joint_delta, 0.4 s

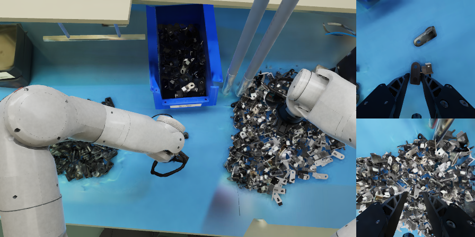R joints -141 54 104 -92 72 29 37, 420 -312 105, 0 0 -100, 91 -42 0, 37. L joints 163 77 -132 -107 -165 17 42, 305 43 24, 1 0 -100, -37 -93 -1, 24. Camera 149 -11 974, 29 2 -96, 7 -100 0

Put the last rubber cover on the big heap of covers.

R500500500500500500500501 L502501500503498498499483
